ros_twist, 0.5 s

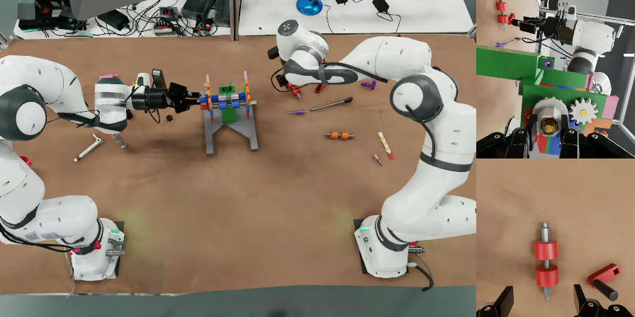R 642 -246 92, 12 -23 -97, 41 -87 26, 72. L 451 148 254, -1 -100 1, 15 1 99, 27. Camera -177 3 1172, 39 0 -92, -1 -100 0

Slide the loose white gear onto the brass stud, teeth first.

right_twist: {linear: {x: 0.000, y: 0.000, z: 0.000}, angular: {x: 0.00, y: 0.00, z: 0.00}}
right_gripper: {position: 0.072}
left_twist: {linear: {x: 0.005, y: -0.004, z: -0.002}, angular: {x: 0.01, y: 0.01, z: 0.01}}
left_gripper: {position: 0.000}
